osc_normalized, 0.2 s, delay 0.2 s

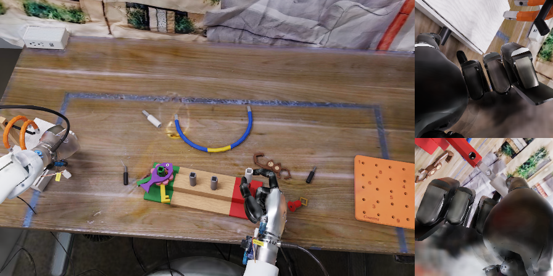R 453 -102 160, 80 60 -8, -60 80 -2, 16, tips 1 -148 241, 0 -174 241, 9 -146 145, 33 -145 138, 48 -147 128. L 513 431 65, 16 47 -87, 95 -31 0, 33, tips -38 148 232, -37 190 232, -13 155 133, 7 158 128, 24 168 121. Camera -8 -32 1105, 51 4 -86, 8 -100 0

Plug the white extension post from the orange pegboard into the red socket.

[0.002, 0.005, -0.024, 0.000, 0.000, 0.000, 1.00, 0.000, 0.000, 0.000, 0.000, 0.000, 0.000, 0.000, 0.000, 0.000, 0.000, 0.000, 0.000, 0.000, 0.000, 0.000, 0.000, 0.000, 0.000, 0.000, 0.000, 0.000, 0.24, 0.000, 0.000, 0.000, 0.000, 0.000, 0.000, 0.000, 0.000, 0.000, 0.000, 0.000, 0.000, 0.000, 0.000, 0.000]
